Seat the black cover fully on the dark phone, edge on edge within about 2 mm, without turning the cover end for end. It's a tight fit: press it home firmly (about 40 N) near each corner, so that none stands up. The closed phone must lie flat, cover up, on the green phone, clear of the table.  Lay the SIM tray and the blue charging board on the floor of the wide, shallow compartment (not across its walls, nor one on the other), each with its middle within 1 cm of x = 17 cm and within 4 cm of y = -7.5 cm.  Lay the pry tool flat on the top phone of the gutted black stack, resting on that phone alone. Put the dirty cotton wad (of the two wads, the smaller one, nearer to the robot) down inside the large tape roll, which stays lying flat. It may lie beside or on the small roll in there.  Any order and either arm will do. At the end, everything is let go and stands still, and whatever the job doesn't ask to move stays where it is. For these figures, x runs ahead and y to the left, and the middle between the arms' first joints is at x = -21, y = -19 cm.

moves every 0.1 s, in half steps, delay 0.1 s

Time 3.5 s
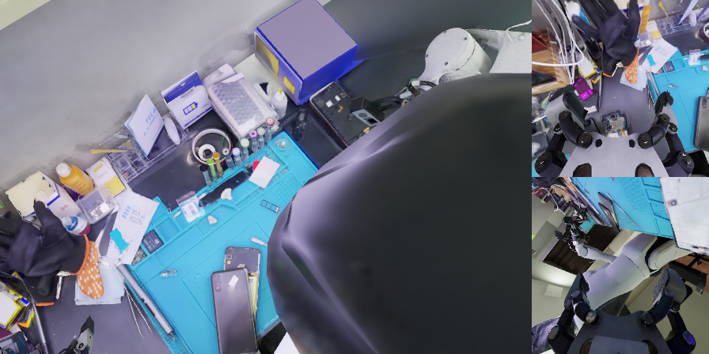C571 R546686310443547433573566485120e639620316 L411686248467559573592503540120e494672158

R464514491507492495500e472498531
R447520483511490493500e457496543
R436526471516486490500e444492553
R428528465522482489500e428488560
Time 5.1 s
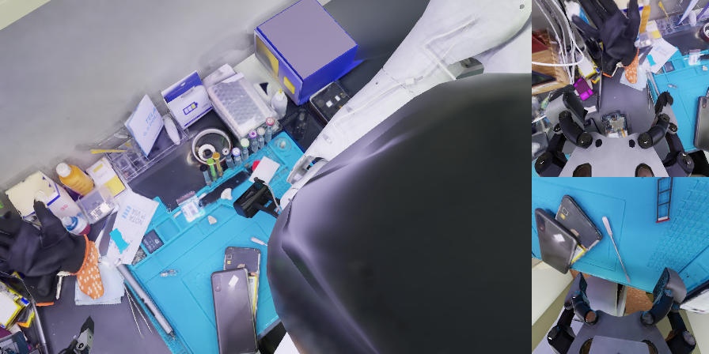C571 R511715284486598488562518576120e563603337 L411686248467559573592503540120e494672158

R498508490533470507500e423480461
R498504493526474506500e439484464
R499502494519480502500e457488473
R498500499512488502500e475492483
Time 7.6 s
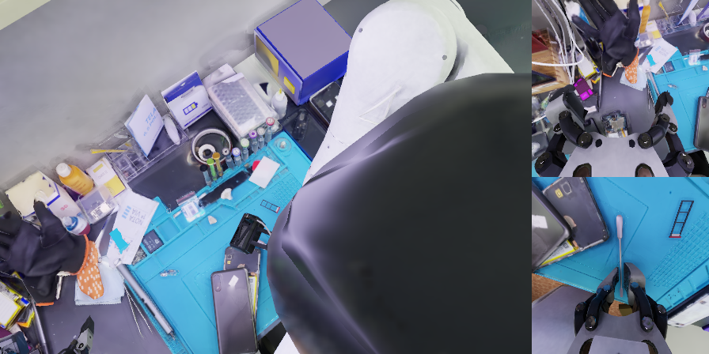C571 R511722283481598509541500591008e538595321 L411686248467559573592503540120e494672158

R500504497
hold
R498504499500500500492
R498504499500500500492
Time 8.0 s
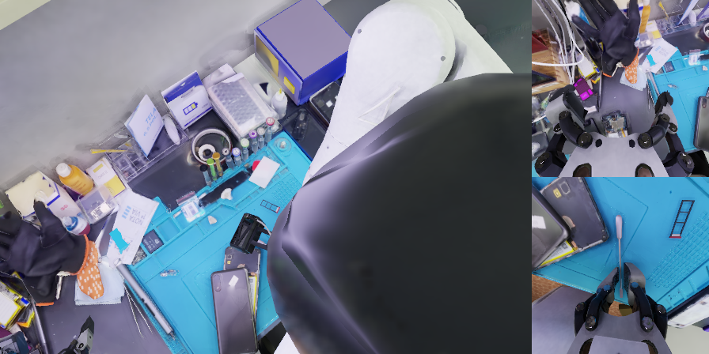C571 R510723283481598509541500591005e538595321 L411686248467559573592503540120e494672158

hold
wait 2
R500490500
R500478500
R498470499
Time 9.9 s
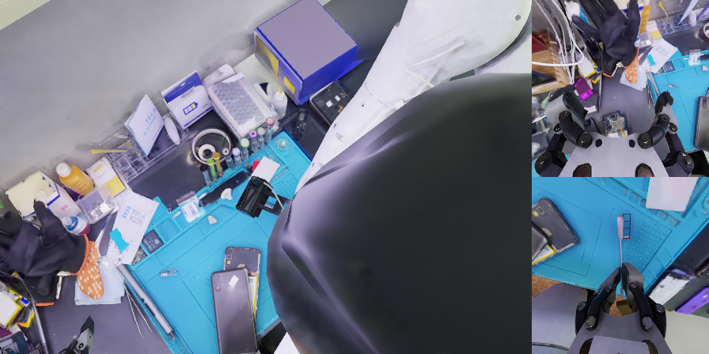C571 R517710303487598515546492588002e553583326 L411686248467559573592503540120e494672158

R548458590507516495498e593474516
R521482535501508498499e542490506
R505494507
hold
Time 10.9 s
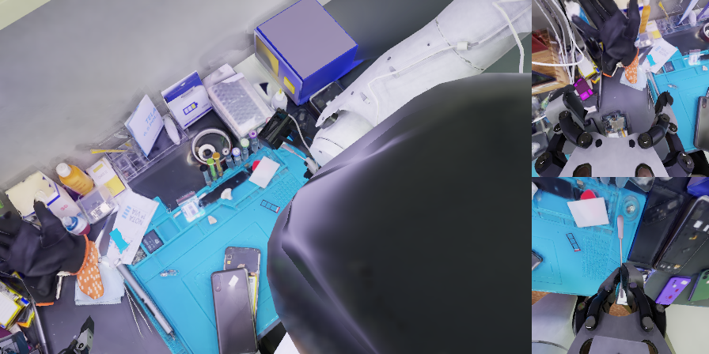C571 R525706329489598518563493577002e577580331 L411686248467559573592503540120e494672158

R625558676494546508499e604546521
R611546611496530502499e572534510
R554522544497514500499e530516504
R512506510
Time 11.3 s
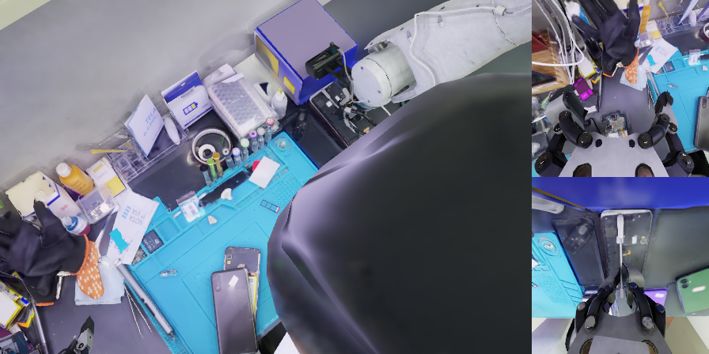C571 R544715358488598517581500559002e593587335 L411686248467559573592503540120e494672158

hold
hold
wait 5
R500508500
R500516500
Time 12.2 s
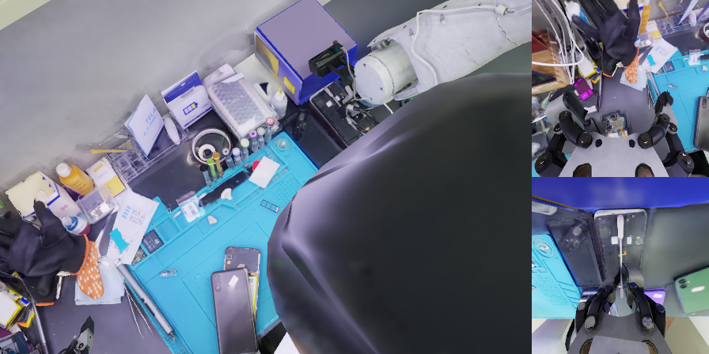C571 R545715359488598517582500558002e594588335 L411686248467559573592503540120e494672158

R501512498
R500508500
R497508500
R500506500
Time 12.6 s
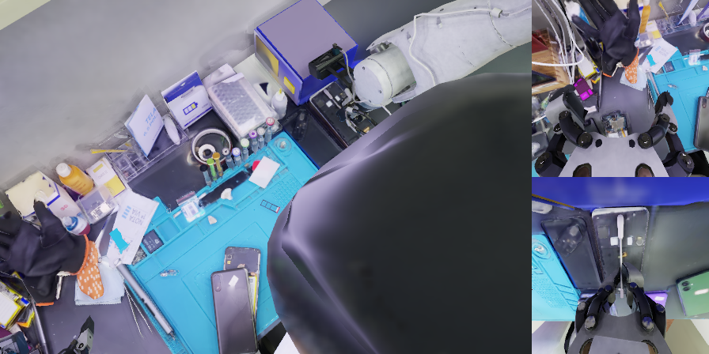C571 R545717359488598516582500558002e593589336 L411686248467559573592503540120e494672158

hold
R499500502502498501514
R499500502502498501514
R502500501501500498510
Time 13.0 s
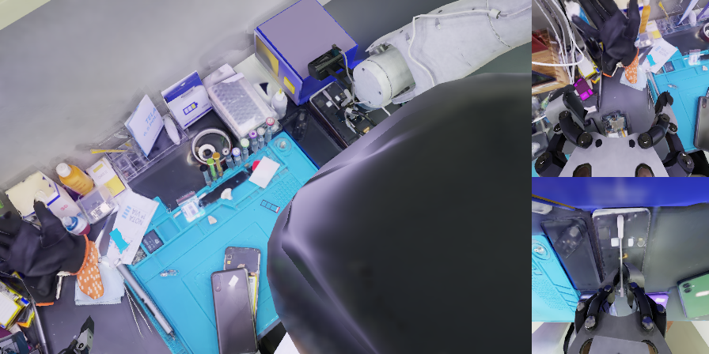C571 R544718359488598517581500558004e593590336 L411686248467559573592503540120e494672158

hold
hold
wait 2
R498490499
R500482500
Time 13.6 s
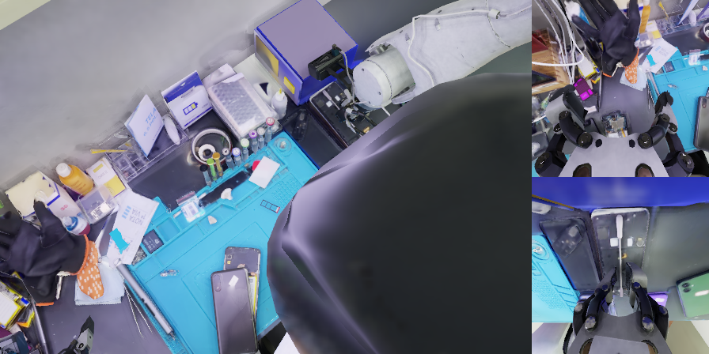C571 R545718359488598517581500558014e593589336 L411686248467559573592503540120e494672158

R499472502500500500540
R500468503500500500540
R500468503502500501540
R500478503502500501540
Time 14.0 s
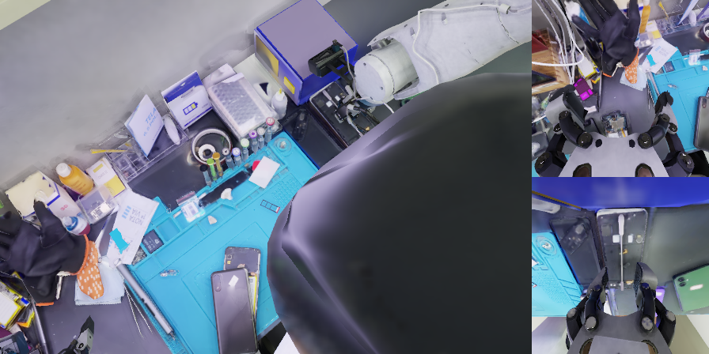C571 R545713358488598517581500559052e594586335 L411686248467559573592503540120e494672158

R500490503500502500537
R500496503500502500522
R500498503500500500508
hold
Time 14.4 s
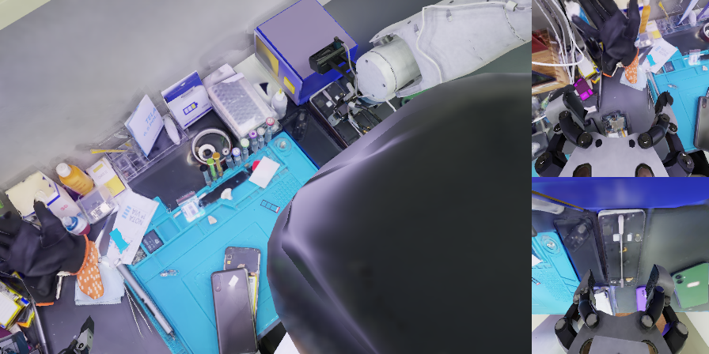C571 R545711358488598517581500558095e595585334 L411686248467559573592503540120e494672158

hold
hold
hold
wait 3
L514502509492514504460
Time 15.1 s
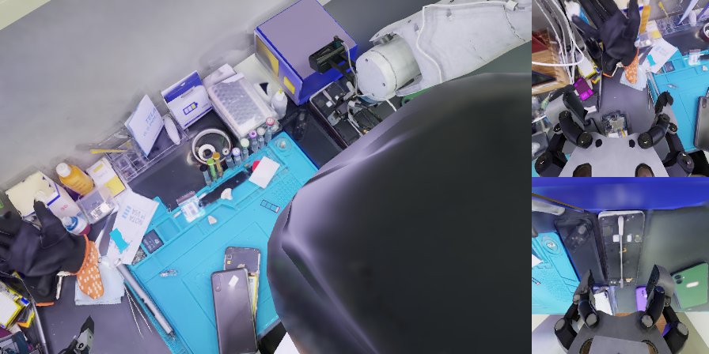C571 R545711359488598517581500558095e595585334 L411686248467559573592503540120e493672158

L525504517485526509460
L529506521483530512460
L529510521481532510460
L528512520480532512460
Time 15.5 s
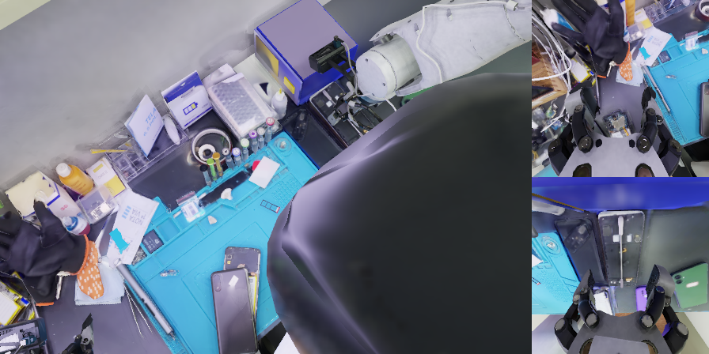C571 R545711359488598517581500558095e595585334 L415687250474564572596510525078e489671156

L525514520480530512460
L528516520481532510462
L528516520481532510476e432470479
L526518519481530510490e426462476
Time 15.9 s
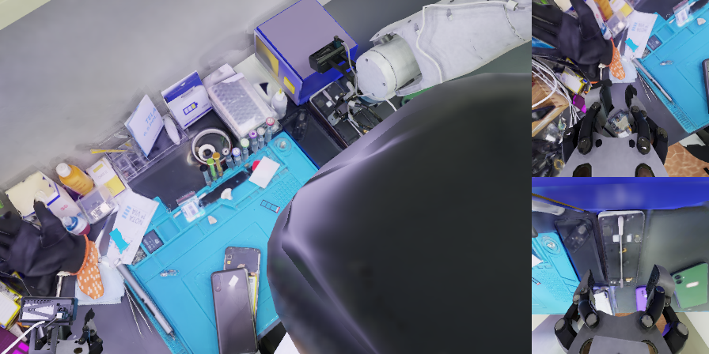C571 R545711359488598517581500558095e595585334 L421690254485572567598520501021e478669154

L527518517481532510500
L527518517481532510500
L525518517481532510500
L525520520483532512500e416452501
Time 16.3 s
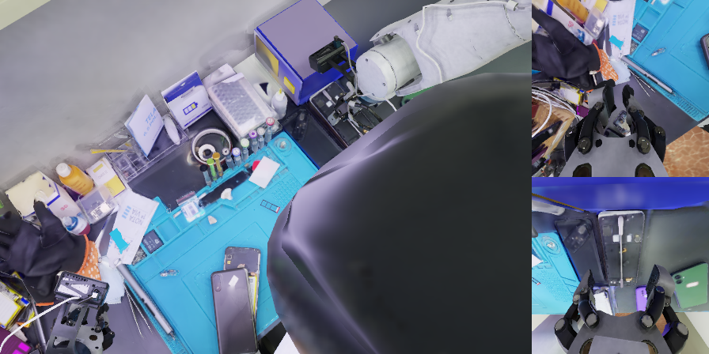C571 R545711359488598517581500558095e595585334 L427693258493580559594526476011e465663152

L523520519483532512500e411444505
L524524512480532512500
L523522516481532510500
L523520519481532510500e434466539
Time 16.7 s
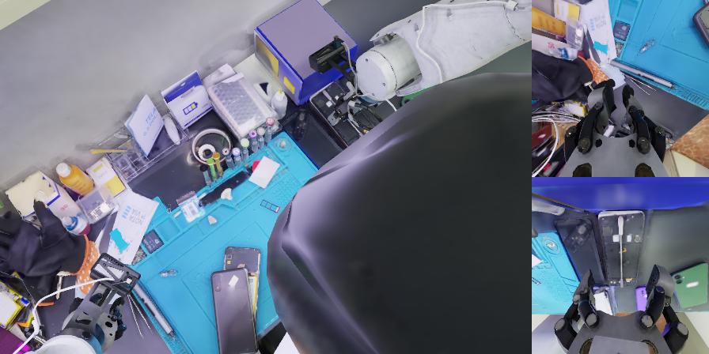C571 R545711359488598517581500558095e595585334 L433698261500588548581528449011e448654155

L522520518481530510500e435464542
L519520515481532513500
L520520516481532513500
L522520520481530510500e466496558
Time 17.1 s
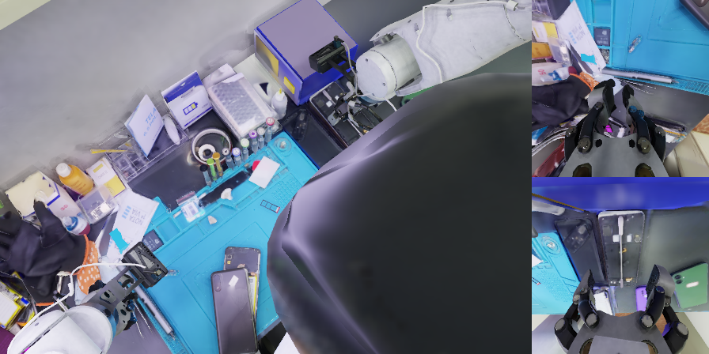C571 R545711359488598517581500558095e595585334 L437702264501593536567526430011e439650163

L524522522482530509500e465488559
L517522517483532512500
L520522516483532512500
L522522518481532510500
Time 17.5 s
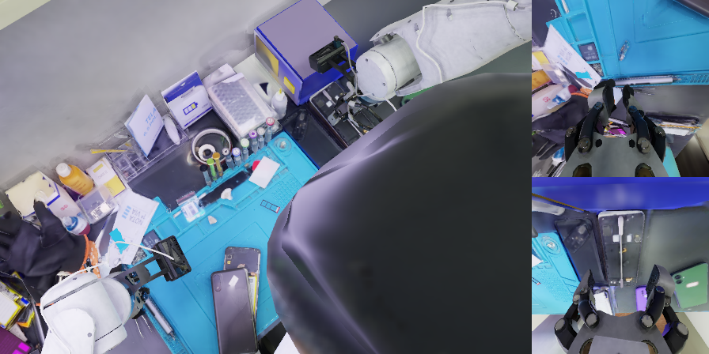C571 R545711359488598517581500558095e595585334 L441707267501597523548520414011e433650174

L522524518481530510500e459460570
L507512511491518508500
L504510508491516508500
L506516508488520508500
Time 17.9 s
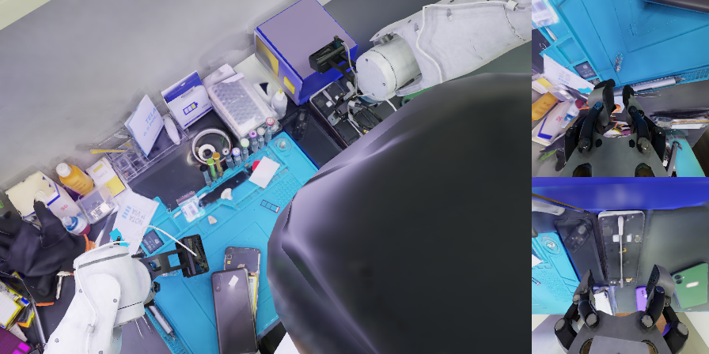C571 R545711359488598517581500558095e595585334 L445712270498599511528511405011e427646187

L511514512489520507500e476458552
L502506507493510505500
L501506506495508506500
L505508504493510505500
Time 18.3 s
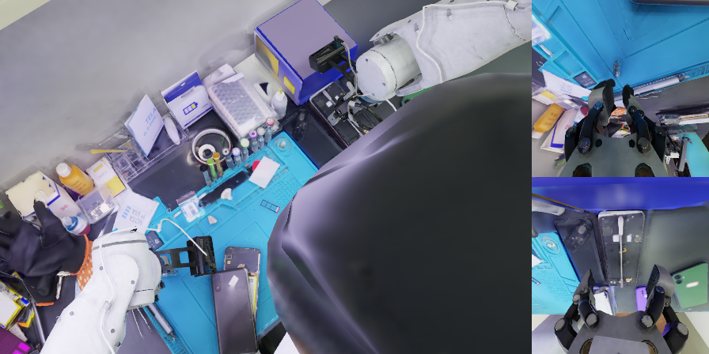C571 R545711359488598517581500558095e595585334 L447714271494600505518506402011e424640195

L506510505493512502500e489470532
L503508505495510503500e488468534
L501508506495510506500
L503508505493510505500
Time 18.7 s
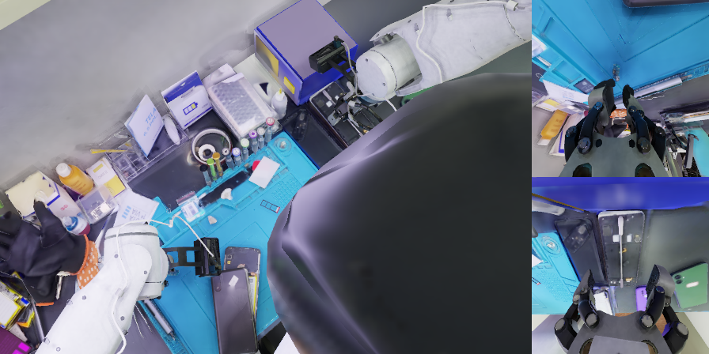C571 R545711359488598517581500558095e595585334 L448716272492600501510502401011e423636200

L502504504496506502500e495482522
Le495486509
hold
hold
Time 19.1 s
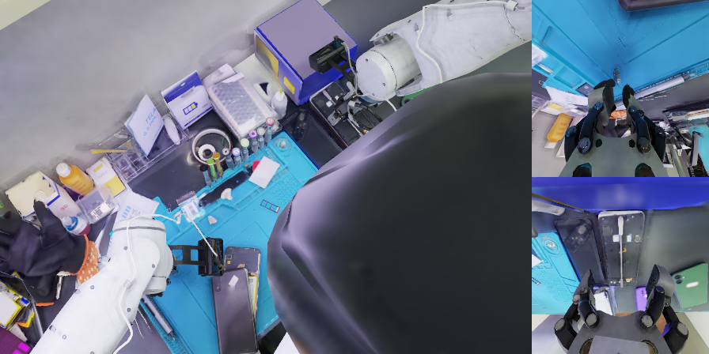C571 R545711359488598517581500558095e595585334 L449717272491600499506500400011e422634204

hold
L496514499500498500500
L493526499500496500500
L498526499
L503518500e496482515
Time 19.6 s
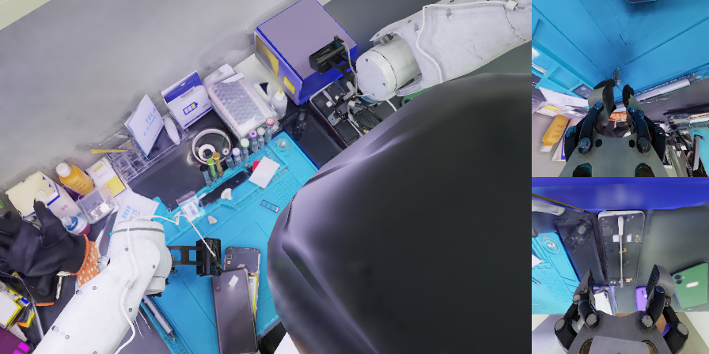C571 R545711359488598517581500558095e595585334 L447720272491600499508500400011e423635204

L503512500e492470519
L494506501
L497504500
L502504501
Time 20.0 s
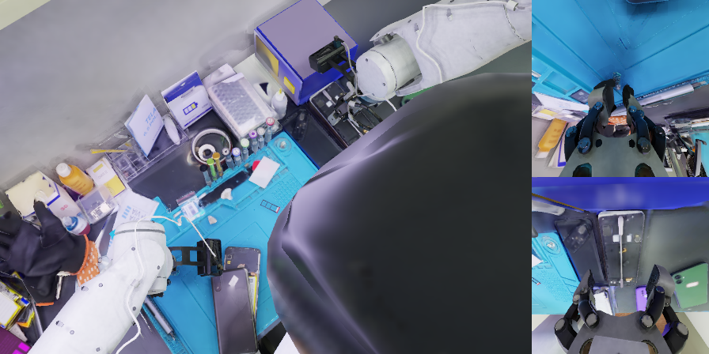C571 R545711359488598517581500558095e595585334 L448722272491600499508500400011e422632206

L501504498e493472515
L502502494e492464516
L499504492
L501506493
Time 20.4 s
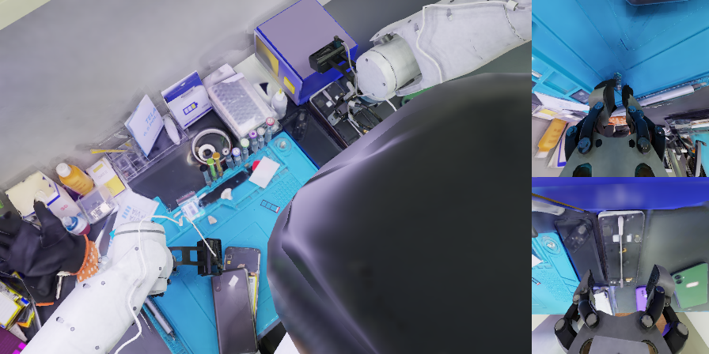C571 R545711359488598517581500558095e595585334 L448722272491600500509500400010e421628208

L502504494
L502504494e498488506
L502504494500500500490e498488506
L502504494499500502490
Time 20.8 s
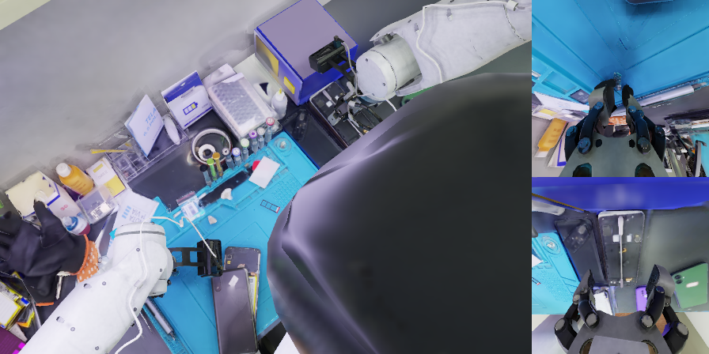C571 R545711359488598517581500558095e595585334 L448722272491600500509501400007e421627208

L502504494498500499495
L502504494
L501504496
L501486496
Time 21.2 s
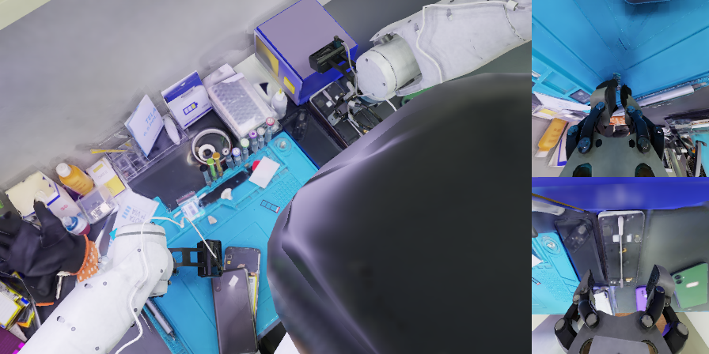C571 R545711359488598517581500558095e595585334 L448722272491600500508501400004e421626208

L501468496
L499472502
L498486506e498484506
L499496504e499488507
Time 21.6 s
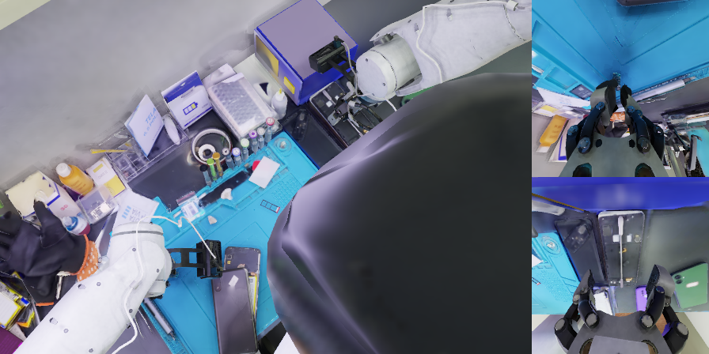C571 R545711359488598517581500558095e595585334 L448719271492600499509500400004e420624208

L499496504
L500496503
L500496503
L499498504
hold
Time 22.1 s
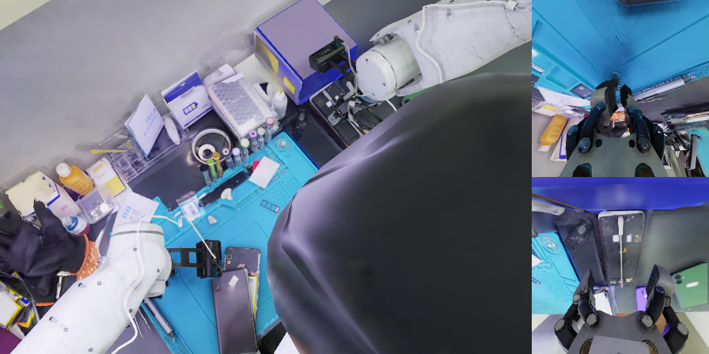C571 R545711359488598517581500558095e595585334 L448719271491600499508500400004e420623208

hold
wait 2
L501500508499486502496
L501500514499474502496
L499500520502470501496
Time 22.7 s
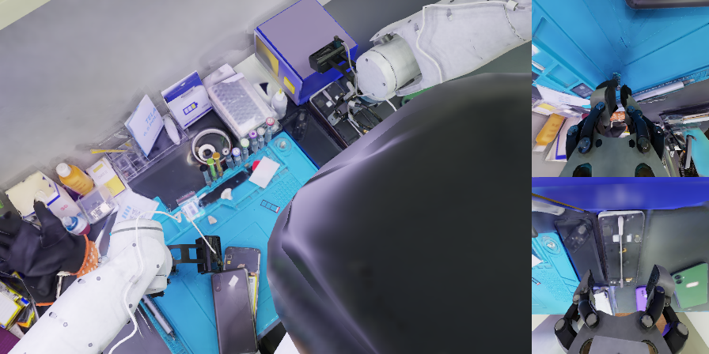C571 R545711359488598517581500558095e595585334 L448719272491600498516500401004e420623210

L499500520502470501496
L501500521500470500496
L502500520500468500496
L499500520500468500496
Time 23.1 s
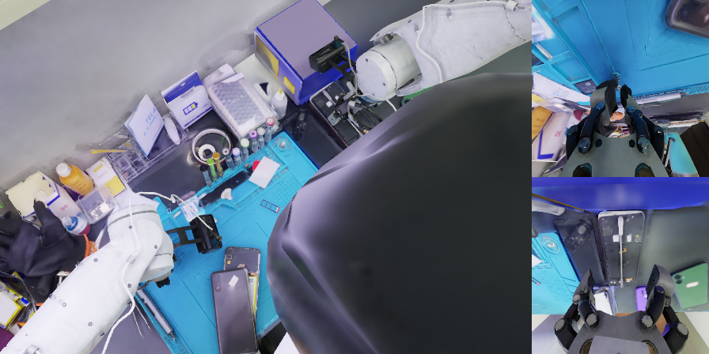C571 R545711359488598517581500558095e595585334 L449719276492600497538500407004e422623214

L500500518500470500496e508494525
L500500518499470502496e507492526
L499500520499472502496
L498500512500482500496
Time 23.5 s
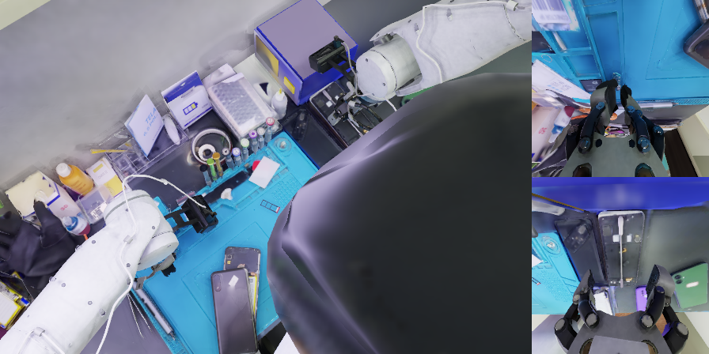C571 R545711359488598517581500558095e595585334 L449719280493600495556500417004e423623218

L499506504
L500512497
L501514498e502492510
L501514498e503490513
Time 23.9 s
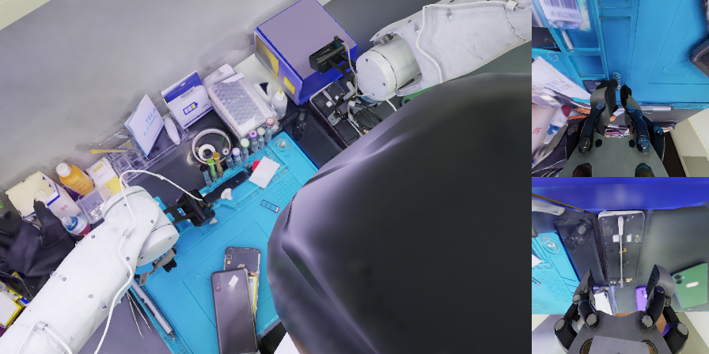C571 R545711359488598517581500558095e595585334 L449720281493600495562500422004e424624220

L497510500
L498510499
L501506498500500500514
L501504498500500500506
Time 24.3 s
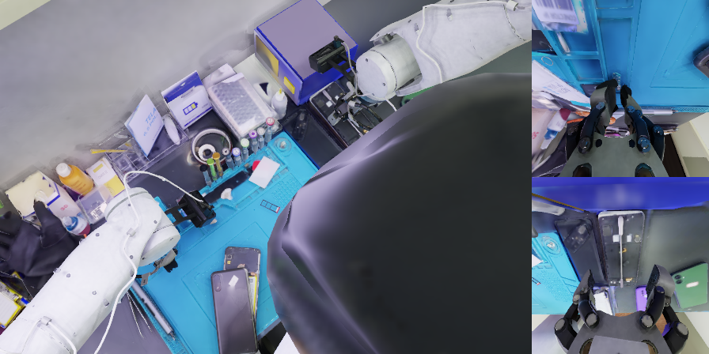C571 R545711359488598517581500558095e595585334 L449722282493600495562500422005e424623221

hold
hold
hold
hold
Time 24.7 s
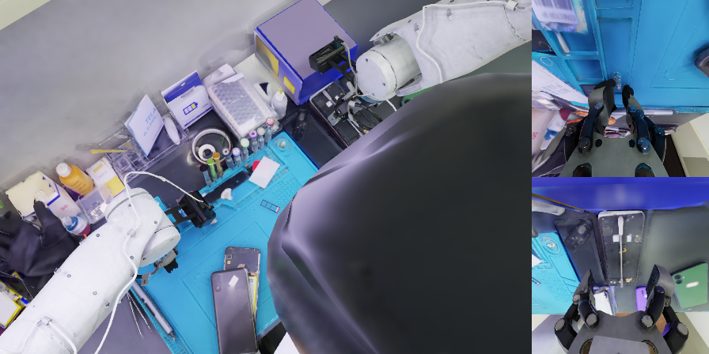C571 R545711359488598517581500558095e595585334 L449722282493600495562501422010e424623221

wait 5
L500486500
L500474500
L497464500500500500510
L497460500500500500510
L496474502500500500507
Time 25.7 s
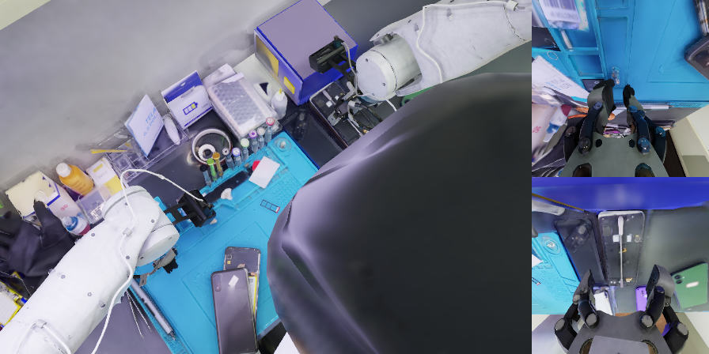C571 R545711359488598517581500558095e595585334 L449718281493600494562500422016e423621220

L497490503e499486504
hold
hold
hold
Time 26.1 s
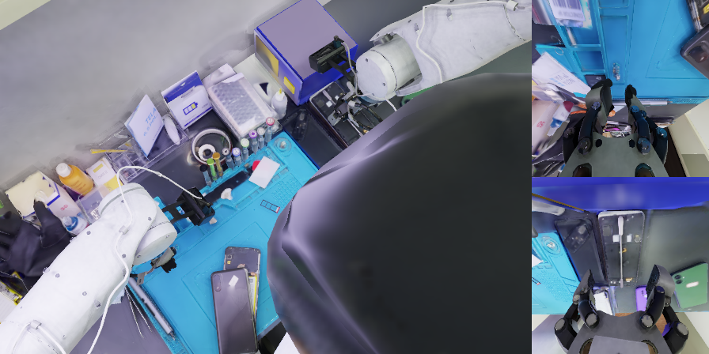C571 R545711359488598517581500558095e595585334 L449715281493600494562500422020e423618220

hold
L507498501501496498500e500494503
L528496500503486490500e501482506
L553494502505474481500e501468508
L559490504506462479500e501456511
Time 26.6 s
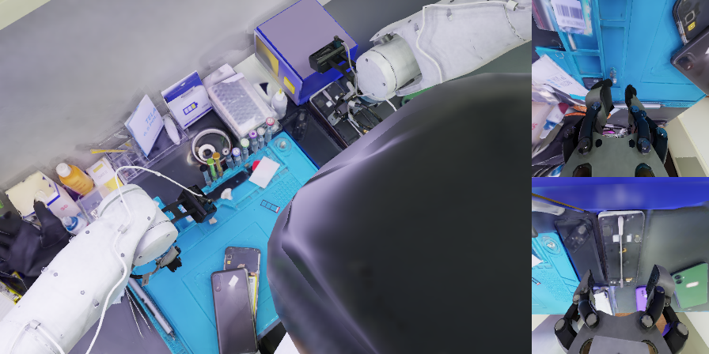C571 R545711359488598517581500558095e595585334 L454715281500600496569497427020e423616221

L552486506510454482500e502448510
L532484508510448488500e504442508
L509486508508448494500e505442507
L488488508507452501500e506448505
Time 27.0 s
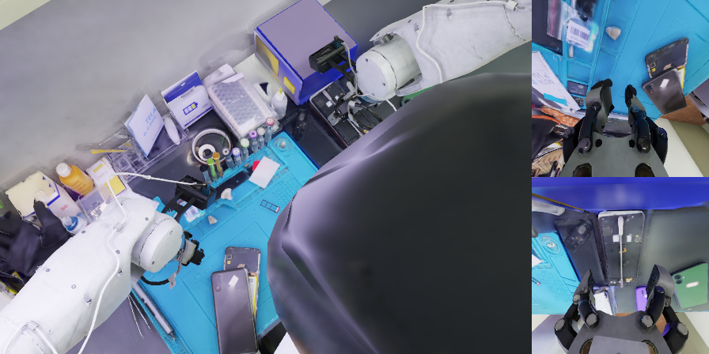C571 R545711359488598517581500558095e595585334 L464712284513599505590490457020e423606222

L477492502506462505500e504460501
L480494499503478505500e503474500
L491498498500492503500e503488500
hold
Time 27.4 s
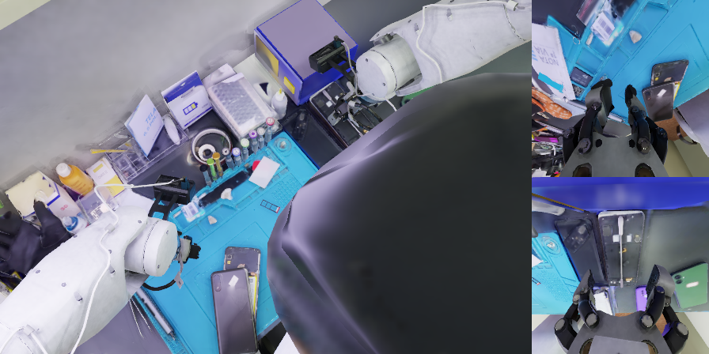C571 R545711359488598517581500558095e595585334 L461711284509599512597493478020e424599223

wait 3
L503500500e500500500
L507500503500496497500e502498504
L516502508501490493500e505498509
L519502515501486493500e509496515
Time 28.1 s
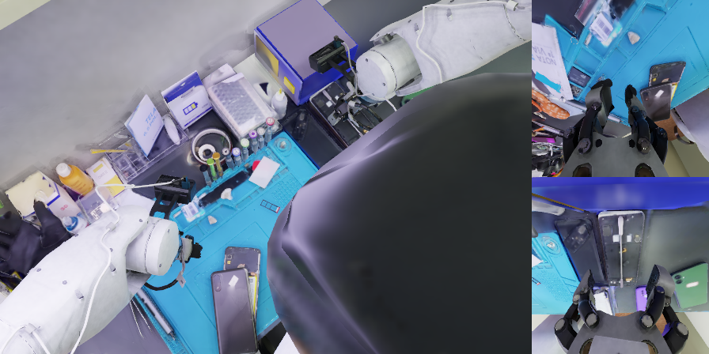C571 R545711359488598517581500558095e595585334 L462711285511599512598492481020e425599224

L519502518501482493500e510496519
L522502523501478493500e514496524
L523504526499474492500e516496528
L524504530499472492500e519496531
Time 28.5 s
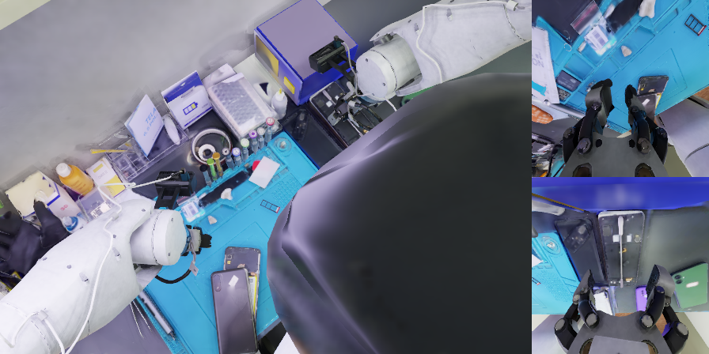C571 R545711359488598517581500558095e595585334 L467711289515598514599485496020e427598228

L520504532499468494500e522494533
L518506532498466496500e523494535
L513508531497464497500e525494536
L507508529496464499500e528494536
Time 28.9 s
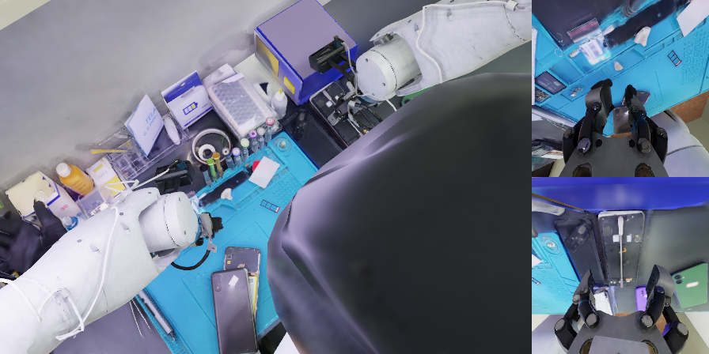C571 R545711359488598517581500558095e595585334 L472712294517597516596480518020e431597234

L504508527496464502500e531494535
L500510526495464506500e531494535
L496510520494466508500e532496534
L495510516494466508500e532494531
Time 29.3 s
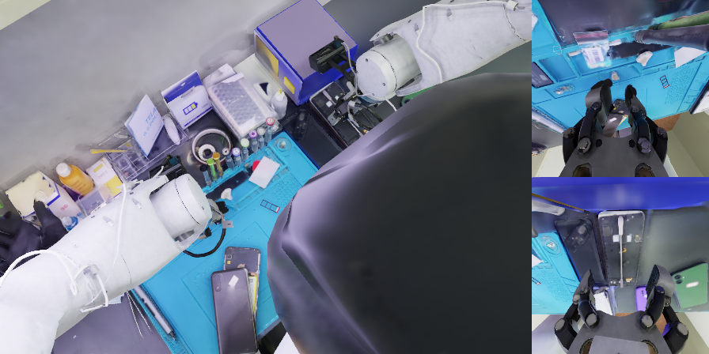C571 R545711359488598517581500558095e595585334 L473714300512598517587482545020e437596241

L494510511494468508500e531494528
L492508506492470509500e530496527
L492506504492474509500e529496524
L493506502492478509500e526496521
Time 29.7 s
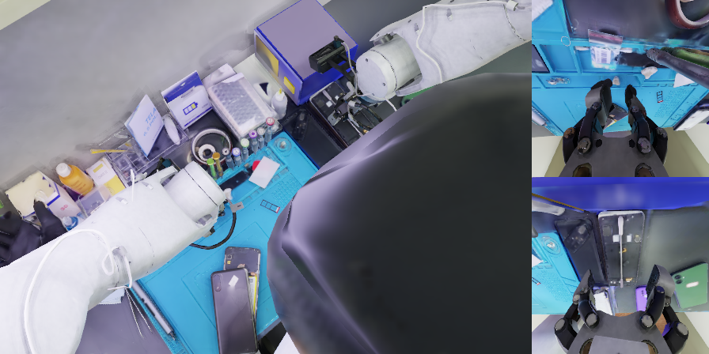C571 R545711359488598517581500558095e595585334 L473716301503599513574489566020e443595247

L493506499492480509500e525498517
L494504498494482508500e521498515
L497502497495486506500e517498511
L496500499496490505500e512498507
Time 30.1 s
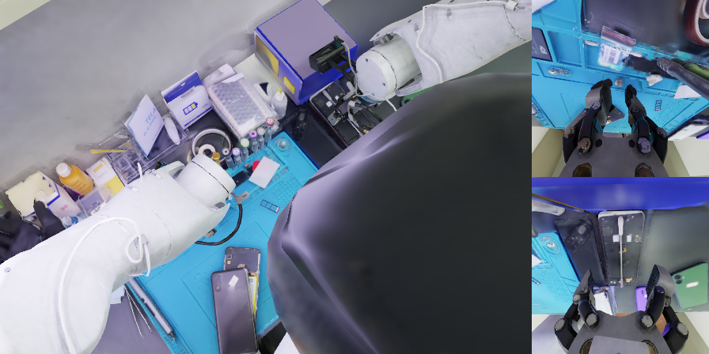C571 R545711359488598517581500558095e595585334 L472717301495600506562498578020e448594251

Le507498503
Le502498501
hold
hold
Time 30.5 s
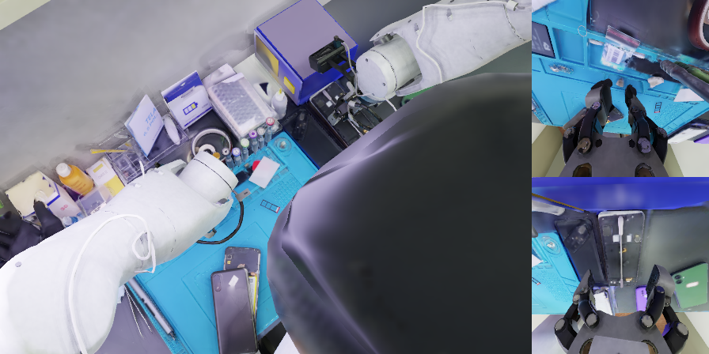C571 R545711359488598517581500558095e595585334 L471717300493600505560500580020e450594252

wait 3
L504504498
L508510496
L508516496
L505518497
L501518498e517502511
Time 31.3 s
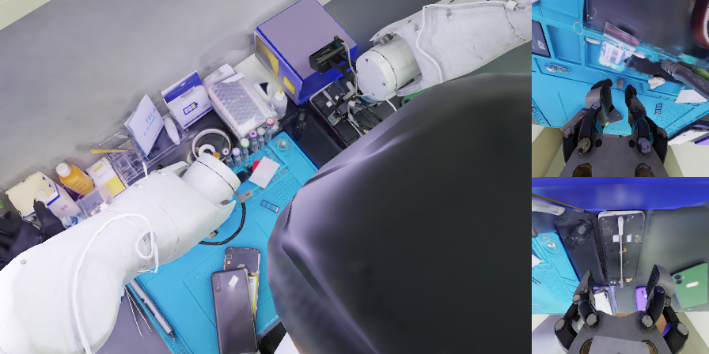C571 R545711359488598517581500558095e595585334 L472719300493600505560500580020e450595253

L501516498e518500512
L498512499
L498510499
L503508497
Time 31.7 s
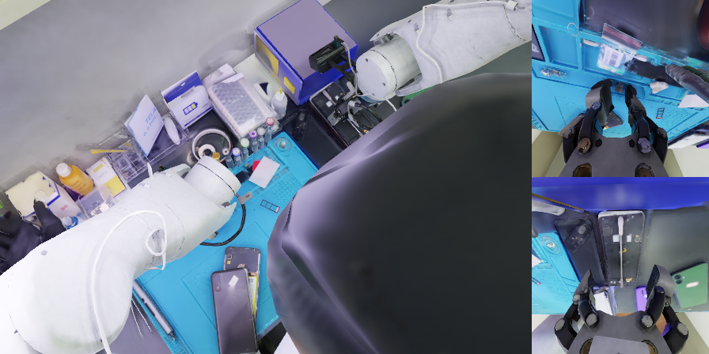C571 R545711359488598517581500558095e595585334 L472722300493600505560500580020e453596254

L501506498
L503504500
L503504500
L504504498500500500479
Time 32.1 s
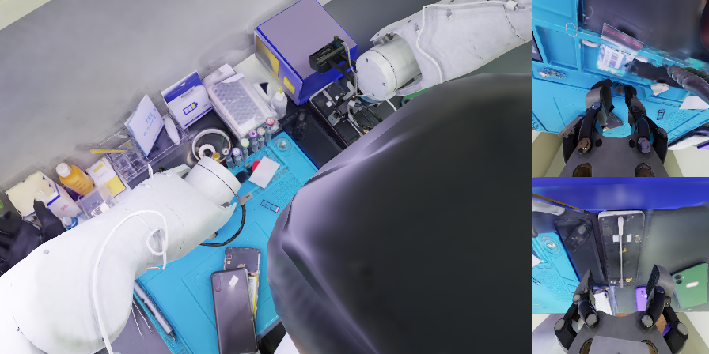C571 R545711359488598517581500558095e595585334 L472723300493600505560500580020e453597254

L503504497500500500479
L503502500500500500489
L503502500501500498491
L503502500501500498491
